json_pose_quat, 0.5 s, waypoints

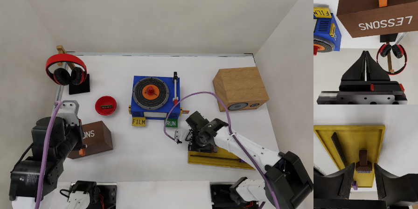R 205 -190 42, 1 2 -100, 100 -10 1, 43. L 204 300 258, 70 1 -71, -2 100 -1, 0. Camera 35 49 887, 41 -2 -91, -1 -100 2
{"right": {"position": [0.205, -0.190, 0.042], "rotation": [0.001, -0.740, -0.673, -0.011], "gripper": 0.043}, "left": {"position": [0.204, 0.300, 0.258], "rotation": [0.381, -0.009, 0.925, 0.000], "gripper": 0.000}}

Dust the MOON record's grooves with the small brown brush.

{"right": {"position": [0.200, -0.195, 0.019], "rotation": [-0.001, -0.739, -0.673, 0.002], "gripper": 0.042}, "left": {"position": [0.204, 0.300, 0.259], "rotation": [0.382, -0.011, 0.924, -0.001]}}
